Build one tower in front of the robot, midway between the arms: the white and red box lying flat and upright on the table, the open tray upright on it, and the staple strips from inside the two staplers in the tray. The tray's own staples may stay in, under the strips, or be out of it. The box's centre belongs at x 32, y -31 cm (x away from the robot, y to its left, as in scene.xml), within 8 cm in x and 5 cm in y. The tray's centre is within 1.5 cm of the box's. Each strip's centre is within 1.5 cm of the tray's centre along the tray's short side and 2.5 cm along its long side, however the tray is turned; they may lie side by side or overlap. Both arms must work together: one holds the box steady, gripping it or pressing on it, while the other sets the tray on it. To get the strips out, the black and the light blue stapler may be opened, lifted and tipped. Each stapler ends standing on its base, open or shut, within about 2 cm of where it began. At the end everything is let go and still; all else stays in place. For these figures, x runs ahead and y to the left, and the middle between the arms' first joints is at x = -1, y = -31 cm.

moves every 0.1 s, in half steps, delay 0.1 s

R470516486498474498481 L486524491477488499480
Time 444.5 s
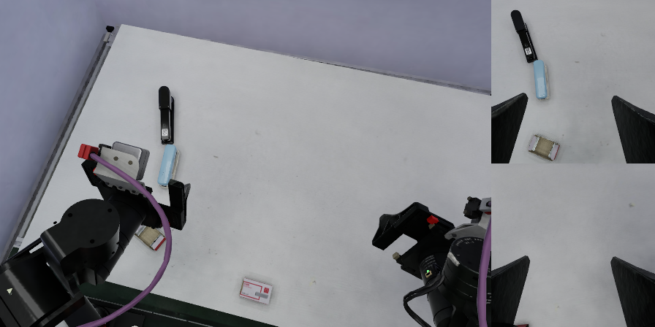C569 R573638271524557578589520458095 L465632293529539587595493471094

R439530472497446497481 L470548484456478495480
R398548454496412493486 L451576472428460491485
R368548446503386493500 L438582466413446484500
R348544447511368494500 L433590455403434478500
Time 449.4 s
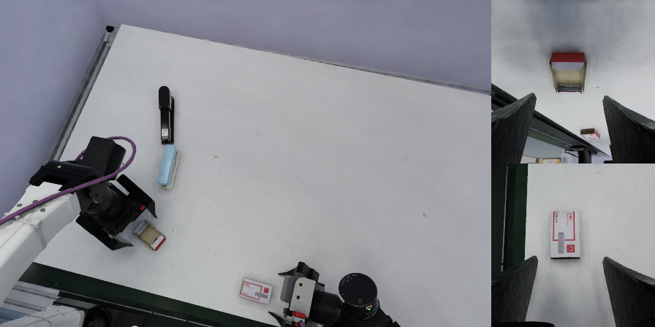C569 R516680244413544523526501596076 L441682277504600495560502580075

R485508497 L501512504
R485508495503494503500 L502512508506502499500
R485508497 L502510510508502498500
R487508497 L503510512508502498500
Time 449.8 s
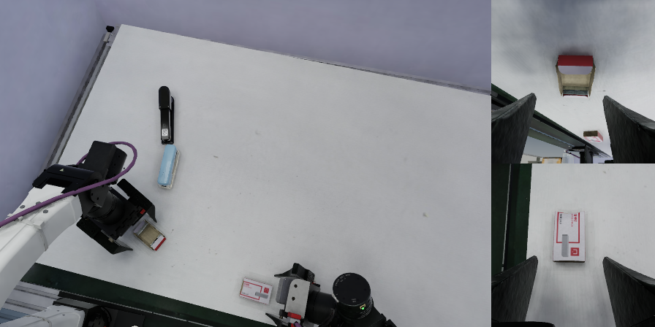C569 R514682243413544521524501597076 L441684275504600493560503580075

R489510498 L503514512508502498500
R492510502 L503516514508502498500
R495510505 L503514516508502498500
R497512505 L503516516508500498500
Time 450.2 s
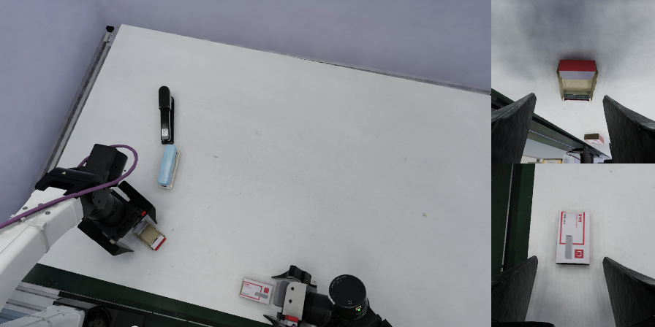C569 R513684242412543520522501597076 L441686275504600494560502580075

R495510505 L503518516508502498500
R497510505 L503518514506502499500
R497512505 L503520516
R497512505 L504520518
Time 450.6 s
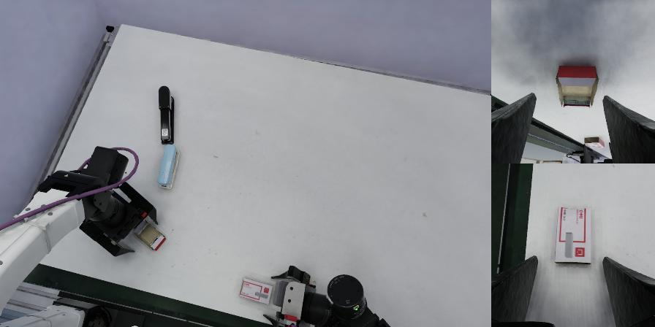C569 R513686242412543520522501598076 L441688275504600494560502580075

R497510505 L503518516
R497506505 L503512514
R498506500 L503508514506500499500
R500506500 L503504514
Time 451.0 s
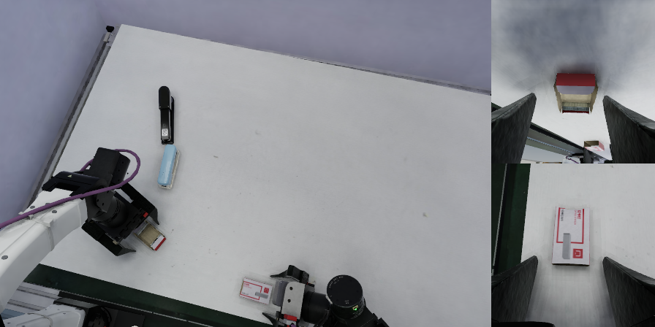C569 R513687243411542520522499598076 L441689275504600495560502580075

R500506498 L503504514
R502506500 L503504514
R502506500 L503504512
R502506500 L503504512
R502504500 L503504512
R502506500 L503504512
R502506500 L503504512
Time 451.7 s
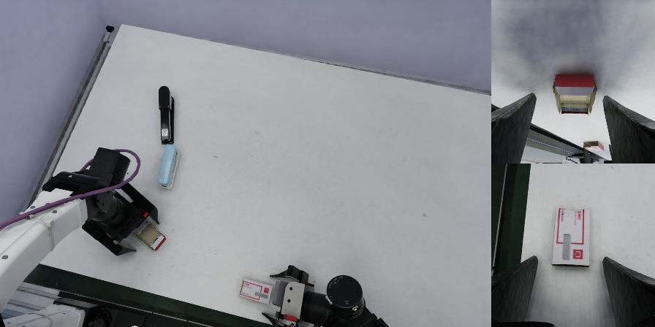C569 R513687243411542520522499598076 L441690275504600495560501580075

R502506500 L502502510
R502506498 L502502508
R502506498 L501500504
R502506498
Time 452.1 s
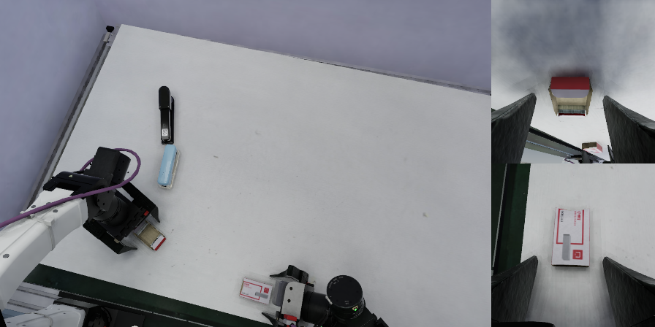C569 R513687243411541521522499597076 L441690277505600496560500580075

R502506498
R502506498
R502506498
R503506497
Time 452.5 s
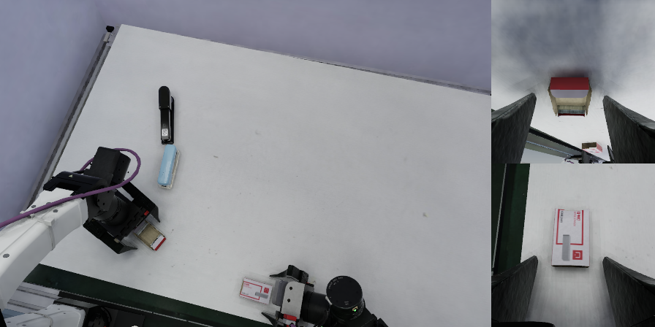C569 R512687243411541521523499597076 L441690277505600496560500580075

R503506497
R503506497
R503506497
R503506497
R503506497
R503506497
R503504497
R503504497495498497494 L502500502500502498494
R503504497495498497494 L505500503500502498494
R503504497495498497488 L505500503500502498488
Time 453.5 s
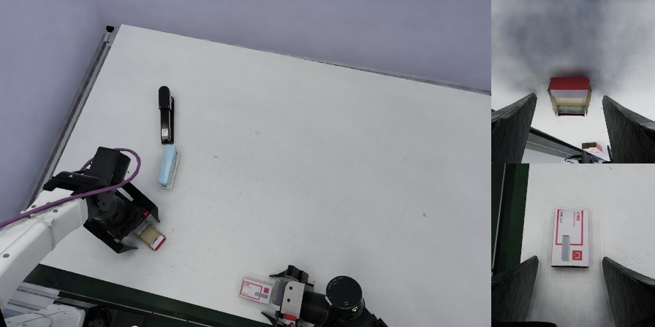C569 R512687243411541521523499597071 L441690277505600496560500580069

R503504497495498497488 L502500502500502500488
R503504497495498497488 L503498503502502500488
R501504496495498497488 L503498503502502500488
R501504496495498497488 L503498503502502500488
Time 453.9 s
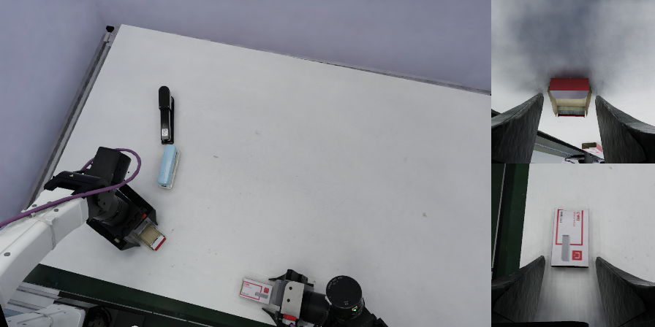C569 R512687243412542521523499597056 L441690277505600496560500580054

R501504496493498497488 L502498502502502500488
R503468497493500497488 L502498502502502500488
R503434497493500497488 L502498502500502500488
R501416522490528490488 L502496502500502500488
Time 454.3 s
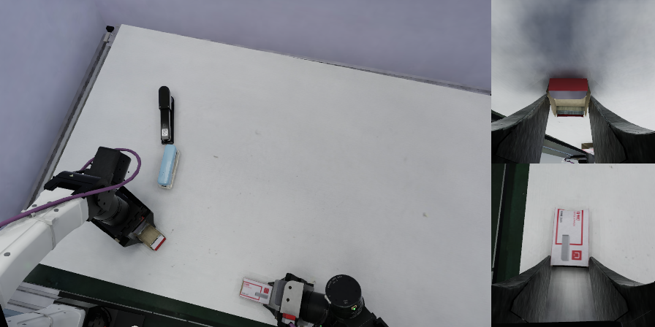C569 R513686242412544520523502597043 L441690277505600496560500580039

R493404555488556482494 L502498502500502500488
R492438588485590477494 L502462502500502500494
R499476602482612473494 L504426501500502500494
R511500618492632481504 L539400520500514500494
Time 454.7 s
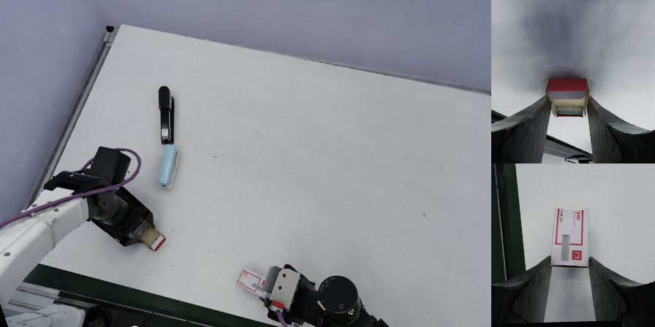C569 R510675249425554539548503588043 L441689277505600495560501580038

R515502630506644489500 L573384538502526500504
R513482636525640503500 L610406548500540500500
R505458638542634516500 L630436546492546502500
R504444626550614522500 L632460545489546504500
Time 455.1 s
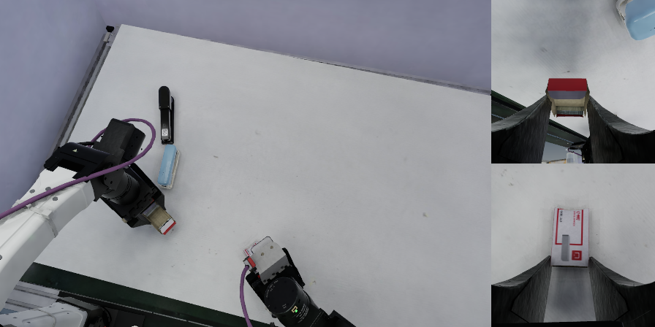C569 R512684261467563570588494547043 L456673287506600500572495569038

R503442608551596526500 L633462549491546504500
R498448578544566523500 L640468534495552503500
R492456557536542523500 L645474516495558503500
R486470542527524521500 L648496483495564505500
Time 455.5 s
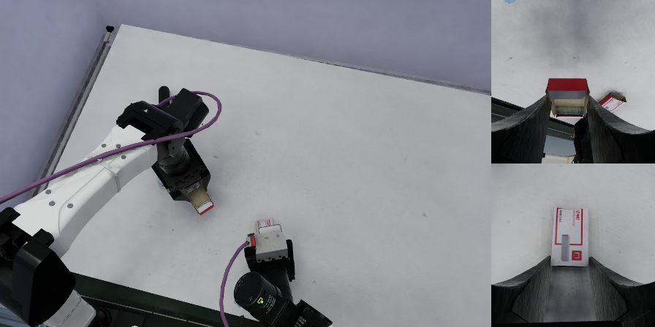C569 R515685270495552586599490512043 L479670297505600498586496551038

R480484533523514520500 L647510462493568506500
R481496527520510516500 L633518453493564508500
R484504522517506515500 L621518456495560505500
R487504517515504513500 L580526463497544505500
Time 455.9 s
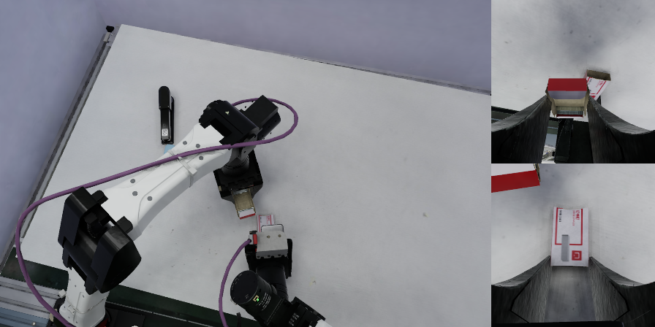C569 R514686273497546589600494507043 L505675293504600495598498521038

R492510510510502508500 L542534465497532505500
R495510505505502505500 L506522472497518507500
R498508502 L501508484499512504500
R502508498 L502502489500510502500
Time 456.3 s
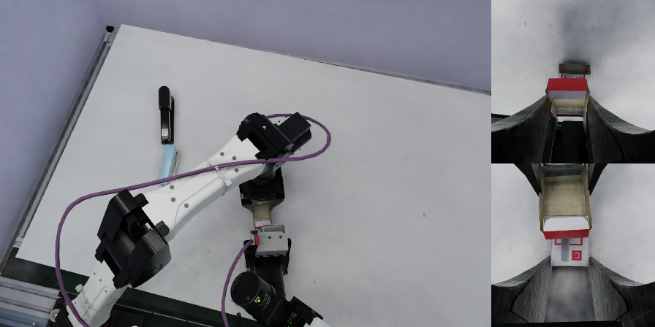C569 R512687275496542591600498505043 L510679290501600493599499511038

R502508498 L504502491500508500500
R502508498 L504502491500508500500
R502508498 L504502491500508500500
R502508498 L504502491500508502500
R502508498 L504502489500508502500
R502508498 L502502489500508502500
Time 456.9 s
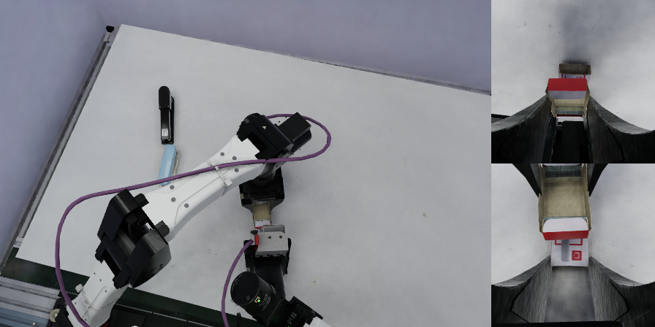C569 R512687275496542591600498505043 L510679290502600494599499511038

R502508498 L504502489498508502500
R501508496 L504502489498508502500
R501508496 L504502489498508502500
R501508496 L504500491500508500500
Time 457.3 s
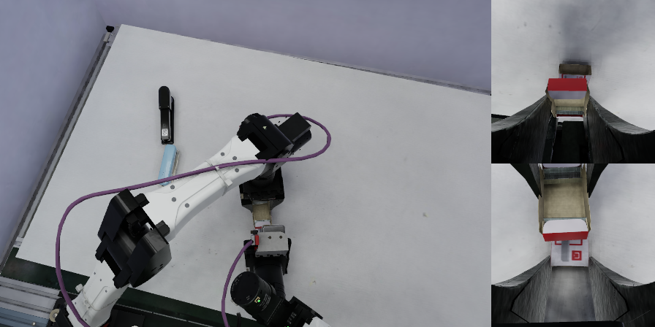C569 R512687275496541591600498505043 L510679290501600493599500511038

R501508496 L504498491500508500500
R501508496 L502496491500506500500
R503508495 L502496491
R501508496 L502496491
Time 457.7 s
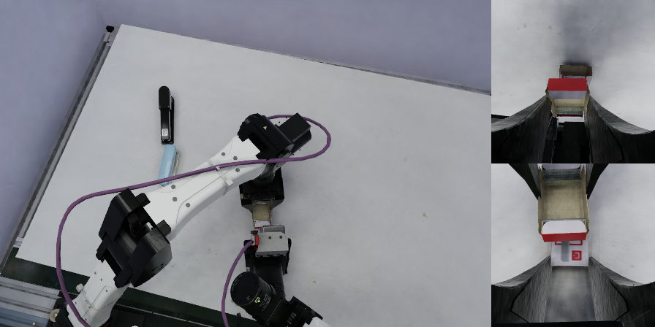C569 R512687275497541591600499504043 L509679290501600493600500510039

R501508496 L503496493
R501508496 L503496493
R501508496 L503496493
R501508496 L503496493
R503508495 L501496494
R501508496 L501496496
R501508496 L501496496
R501508496 L501496496
R501508496 L501496496
R502510498 L504502491
R500512500500500500500 L505506487500506500500
R500512500 L505506487500506500500
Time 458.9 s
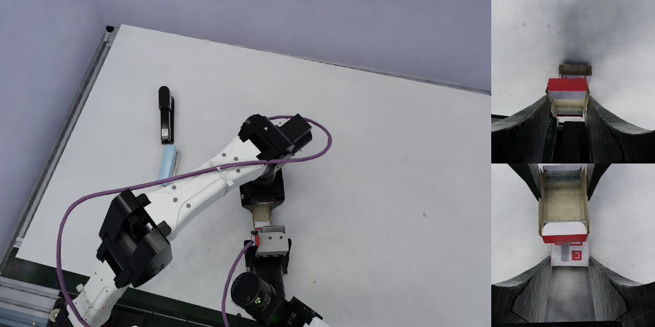C569 R512687275497540591600499504043 L510679289501600493600500509039

R502512498 L505510487500506500500
R503512497 L509510486502506500500
R503512495 L508510488502506500500
R503512495 L508510490502506498500
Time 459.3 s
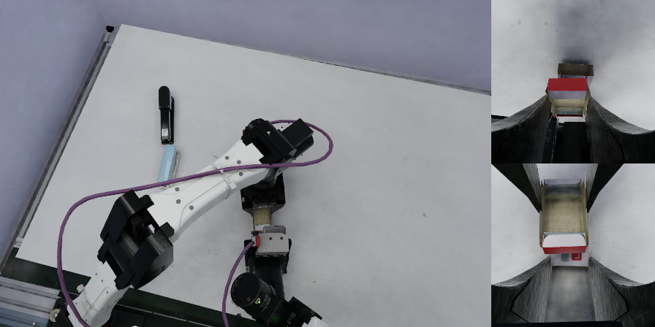C569 R512687275497539592600500503043 L510681287500600492600501507039

R503512495 L508508490502506498500
R503512495 L507504492
R503512495 L507500494
R503512495 L506496499
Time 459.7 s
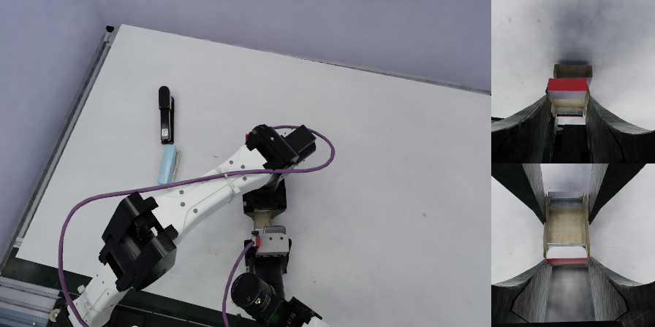C569 R512687275497539592600500503043 L511683286500600492600501505039

R503512495 L504496499
R503512495 L504496499
R503512495 L504496499
R503512495 L504496499
R503512495 L504496499
R503512495 L504496499
R503512495 L504496499
R503512495 L504496499
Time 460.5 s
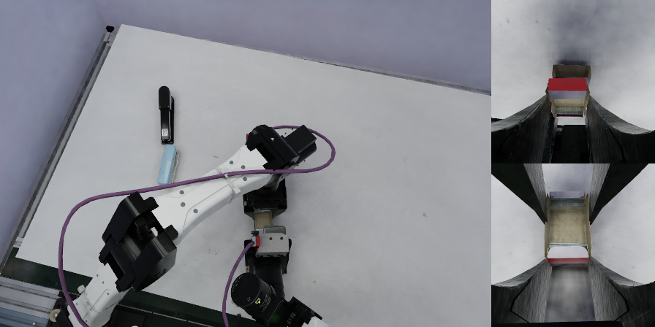C569 R512687275497539592600500503043 L511683286500600492600500505039

R503512495 L502496498
R503512495 L500496500
R503512495 L500496500
R503512495495498497500 L500496498
R503512495 L500496498
R503512495495498497500 L500496498
R503512495 L500496498
R503512495 L500494498
R503512495 L500494498
R503512495 L500494500
R503512495 L500494498
R503512495 L500494498
R503512495 L500494498
R503512495 L500494500
R503512495 L500494500
R503512495 L500494500
R503512495 L500494500
R503512495 L500494500
R503512495 L500500500
R503512495 L500506500
R503512495 L500510500
R503512495495498497500 L500512500
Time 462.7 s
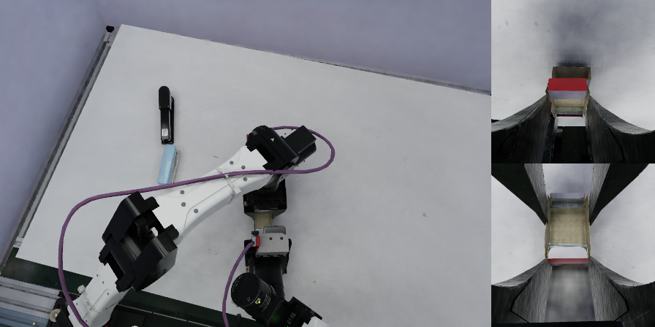C569 R512687275497539592600500503043 L511684286500600492600501504039

R503512495 L502514502
R503512495 L502514502
R503512495 L500500500
R503512495 L500500500
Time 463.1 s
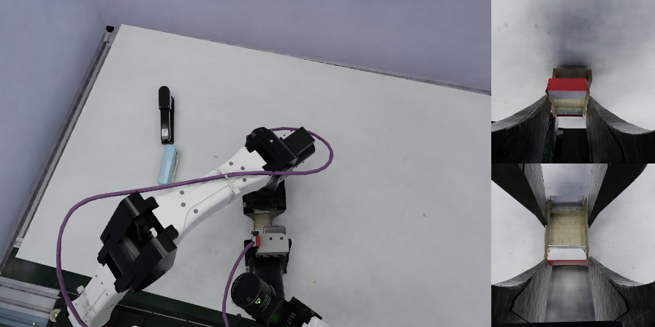C569 R512687275497539592600500503043 L511684286500600493600500504039

R503512495
R503512495
R503512495495498497523 L502500500500500500526
R503512495495498497523 L502500500500500500526
R503512495495498497520 L500500502500500500521
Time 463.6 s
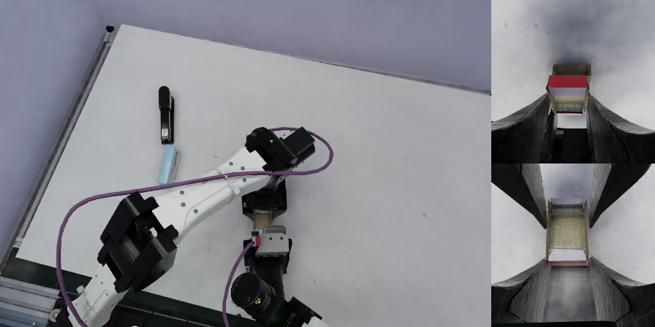C569 R512687275496539592600501504064 L511684286500600493600500504062

R507512494495498495500
R507512494495498495500
R507512494495498495500
R507512494495498495500
R507512494495498495500
R507512494495498495500
R509484474495498495500 L500466500
R510456451495498495500 L500432500
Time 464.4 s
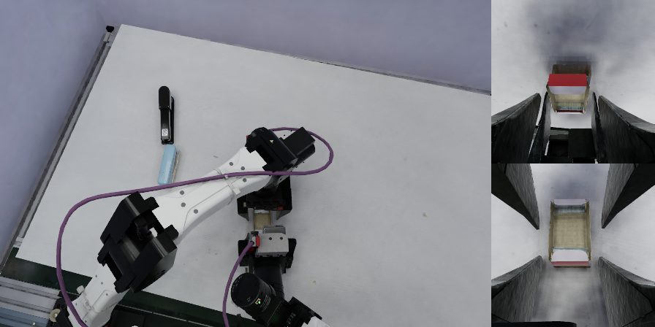C569 R512687275496539592600501504065 L511684286500600493600500504064

R524412450486490493500 L467408519504502499500
R531370463480480492500 L428402536506506501500
R553372497470462494500 L377430549508508507500
R565398519460446494500 L348440571511508506500
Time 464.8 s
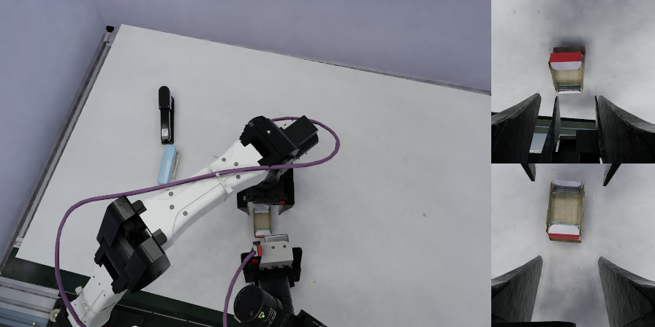C569 R516676268491550586599498512066 L508673289503600495600497501064

R572440521456428497500 L332454583517510504500
R563464509459412501500 L339464588519514504500
R546460503475400518500 L349474589523518501500
R532438505495396536500 L358476592522520499500
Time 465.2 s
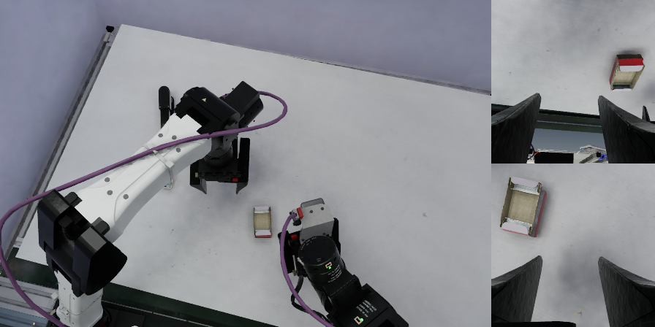C569 R535676271474573563594504534066 L483666300501600500600499499064

R526418517521398553500 L358478592524520499500
R526408525544400564500 L356476594525520501500
R523406530566408568500 L374500582523518501500
R525412530578416569500 L392524570521518502500
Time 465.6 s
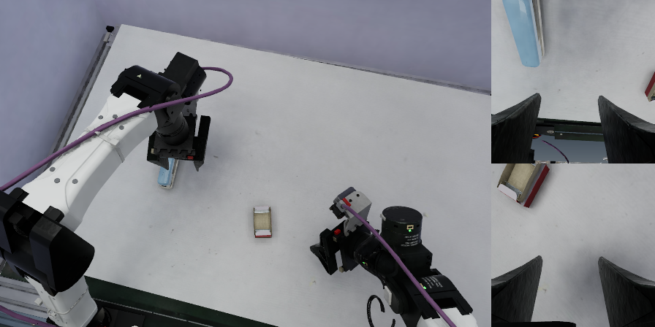C569 R546675272437562547574529561066 L461663313503600509600498493064

R517410531585430562500 L432552545515514501500
R514414528585442555500 L465562530512512499500
R503420522571458536500 L489540525512506499500
R496428517560470522500 L497516525514504497500
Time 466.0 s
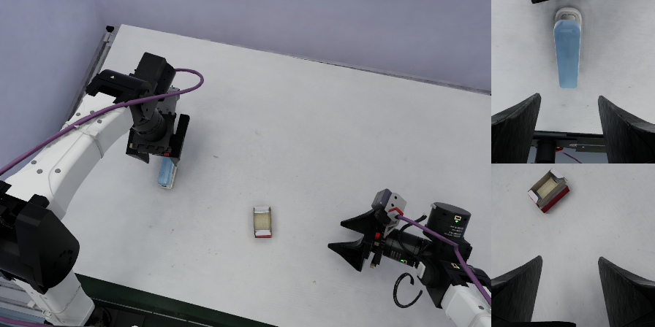C569 R551671275414529542550532580066 L453673315502600509599499487064

R491436514547478510500 L500498527514500497500
R495444515540486504500 L498496519510500498500
R497454515533490501500 L495496513508498498500
R499458516529492500500 L494496509506498499500
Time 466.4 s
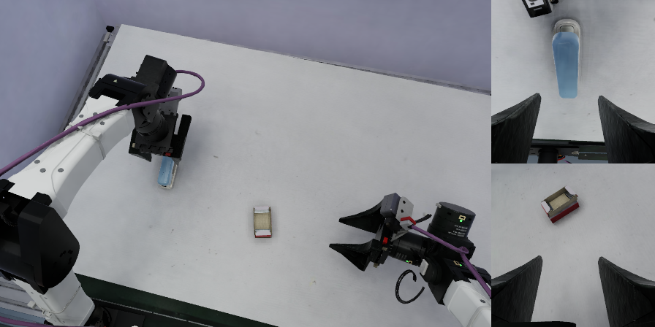C569 R549668275411522539544526586066 L454673317503599512599499486064

R499458516529492500500 L494496509506498499500
R501460516527494500500 L494496509
R501460516527494500500 L494496509
R501460516525494501500 L494496509
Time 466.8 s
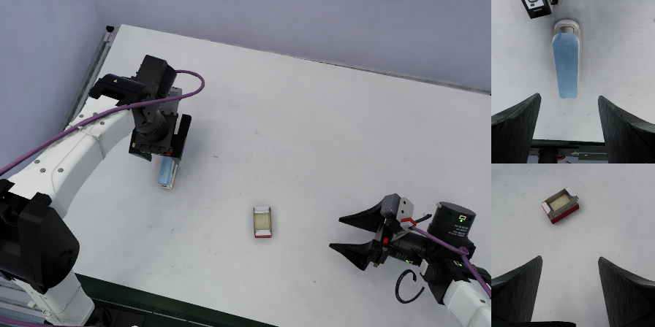C569 R549668275411521539544525586066 L454673317503599512599499486064

R501460514525494501500 L493496508
R501462514525494501500 L494496509
R501462514524494499500 L493496508
R501462514524494499500 L493496506
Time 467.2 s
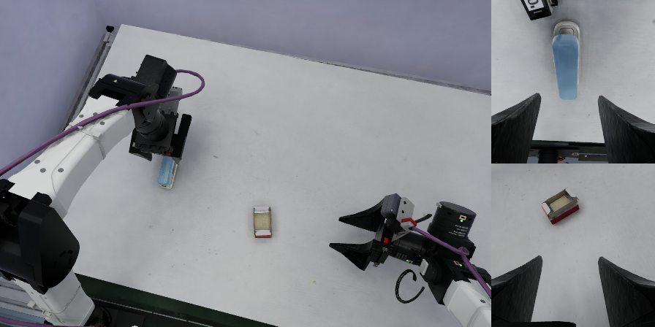C569 R549668275410521539544525587066 L454673317503599513599499486064

R501462514522494499500 L493496506
R501462514522494499500 L493496506
R501462514523496501500 L493496506
R501462514523496501500 L493496506
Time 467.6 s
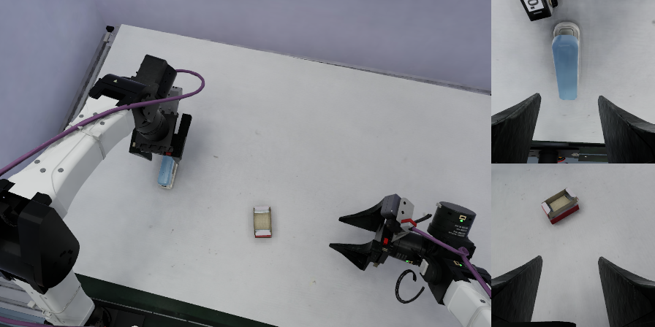C569 R549668275410521539543524587066 L454673317503599513599499486064

R501462514523496501500 L493496504
R501462512520494500500 L493496504
R501464512520494500500 L493496504
R500464510520494500500 L493494506
